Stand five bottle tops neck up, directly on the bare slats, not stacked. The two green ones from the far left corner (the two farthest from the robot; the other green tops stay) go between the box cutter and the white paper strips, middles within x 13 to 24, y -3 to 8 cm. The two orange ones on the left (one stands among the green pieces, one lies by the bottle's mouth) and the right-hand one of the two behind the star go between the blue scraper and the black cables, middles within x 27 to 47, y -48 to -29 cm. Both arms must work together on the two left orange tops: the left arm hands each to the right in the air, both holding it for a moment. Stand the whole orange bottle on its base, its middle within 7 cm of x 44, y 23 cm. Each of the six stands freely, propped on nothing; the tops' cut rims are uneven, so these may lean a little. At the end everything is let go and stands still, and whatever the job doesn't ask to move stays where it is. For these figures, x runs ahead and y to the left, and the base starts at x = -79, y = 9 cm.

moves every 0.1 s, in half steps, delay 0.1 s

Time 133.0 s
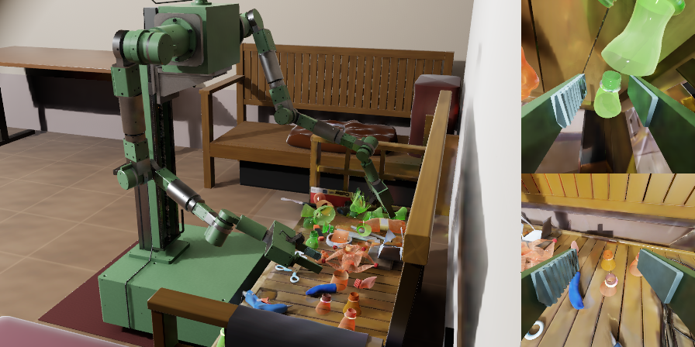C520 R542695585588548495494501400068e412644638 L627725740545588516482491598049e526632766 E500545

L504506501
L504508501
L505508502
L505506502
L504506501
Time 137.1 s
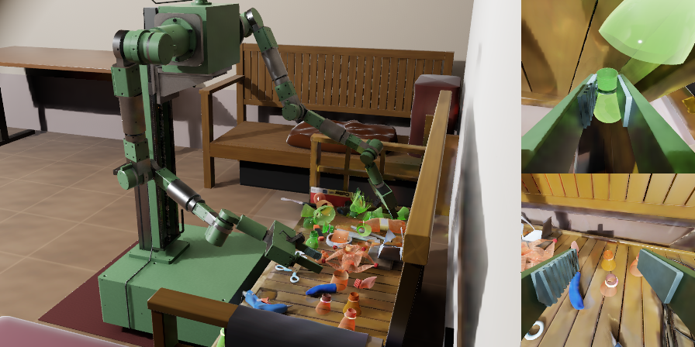C520 R542695586588548495494501400068e412644638 L631728741546587516481492598021e533627766 E500545

L500500500500500500492
L500502500500500500492
L500500500500500500492
L500500500500500500495
L498502501500500500495
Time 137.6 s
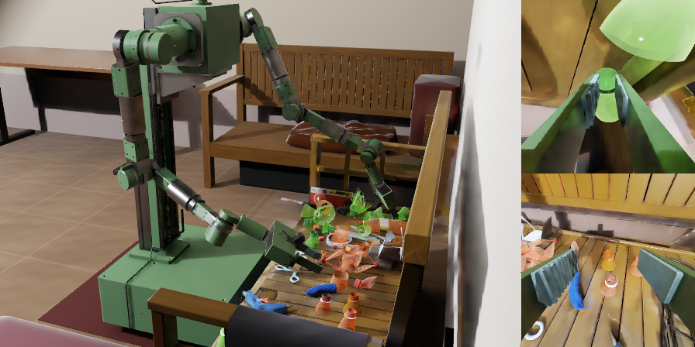C520 R542695586588548495494501400068e412644638 L632728741546587516481492598018e533627765 E500545

L502462493500500500506
L504422486
L489416480500500500506
L476420481
L476418479498498501506
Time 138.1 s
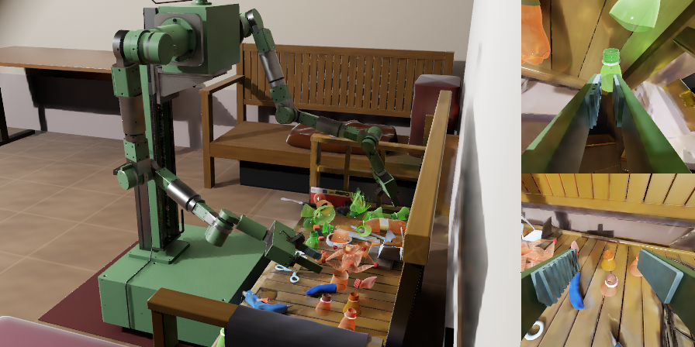C520 R542695586588548495494501400068e412644638 L631712738546587516481491598014e526631765 E500545

L500500500500500500500
L500500500500500500506
L494478502
L496490495500500500506
hold
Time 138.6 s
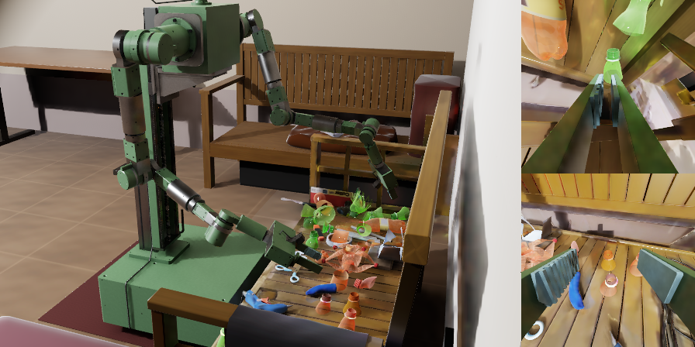C520 R542695585588548495494501400068e412644638 L628706736546587516481492598009e522632763 E500545

L500500500500500500506
hold
L501500502500500500506
hold
L500500500500500500506
